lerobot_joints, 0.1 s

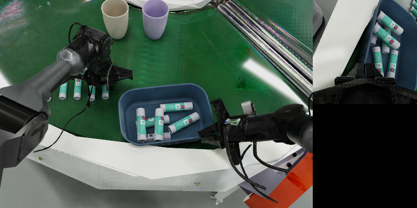R joints -1 94 -37 63 46 12, 266 -167 71, 20 63 -75, 81 33 49, 4. L joints -26 137 -111 1 66 -27, 444 94 19, 9 -1 -100, -1 100 -1, 18. Camera 3 2 730, 47 -7 -88, -3 -100 6
{"right_j1.pos": -1.2, "right_j2.pos": 93.5, "right_j3.pos": -36.6, "right_j4.pos": 63.2, "right_j5.pos": 46.2, "right_j6.pos": 11.8, "right_grip.pos": 4, "left_j1.pos": -25.9, "left_j2.pos": 137.3, "left_j3.pos": -111.2, "left_j4.pos": 1.0, "left_j5.pos": 65.7, "left_j6.pos": -26.6, "left_grip.pos": 21}

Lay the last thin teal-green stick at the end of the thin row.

{"right_j1.pos": -1.2, "right_j2.pos": 93.5, "right_j3.pos": -36.6, "right_j4.pos": 63.2, "right_j5.pos": 46.2, "right_j6.pos": 11.8, "right_grip.pos": 36, "left_j1.pos": -25.9, "left_j2.pos": 137.0, "left_j3.pos": -111.4, "left_j4.pos": 1.3, "left_j5.pos": 65.7, "left_j6.pos": -26.8, "left_grip.pos": 37}
